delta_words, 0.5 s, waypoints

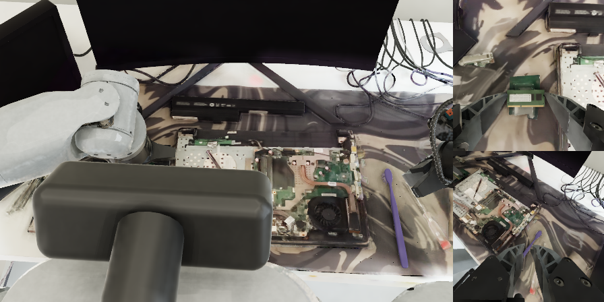R 297 666 397, -29 87 40, 81 0 58, 16. L -158 761 467, 1 96 26, 100 0 -3, 67. Camera 778, 0 83 55, 100 0 0

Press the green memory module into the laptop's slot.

R right 0 open 1 L right 3 up 20 near 2 tipaway 0 close 8
